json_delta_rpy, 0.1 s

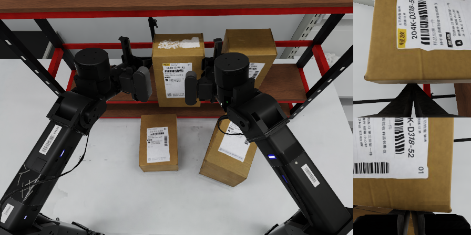R 457 -75 357, 91 26 -34, 35 0 94, 0. L 457 72 358, 76 -59 -28, -34 1 -94, 0. Camera 66 -15 795, 45 3 -89, 1 -100 -3

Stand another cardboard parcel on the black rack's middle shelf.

{"right": {"position": {"x": 5.8, "y": -1.1, "z": -1.0}, "rotation": {"roll": 0.0, "pitch": 0.1, "yaw": -0.2}}, "left": {"position": {"x": 5.8, "y": -1.7, "z": -1.5}, "rotation": {"roll": 0.2, "pitch": 0.0, "yaw": 0.1}}}
